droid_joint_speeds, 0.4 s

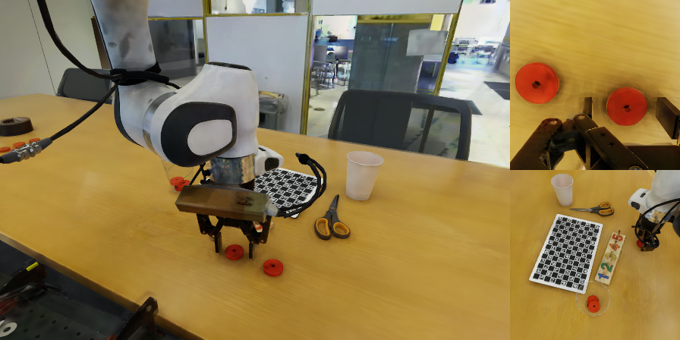R joints -18 21 -2 -149 4 171 -33, 400 -150 12, 0 0 -100, -17 99 0, 64. Camera -3 -359 407, 83 34 -44, 38 -92 0

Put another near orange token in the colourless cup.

[-0.01, 0.00, 0.01, 0.00, 0.00, 0.00, -0.01, 0.32]
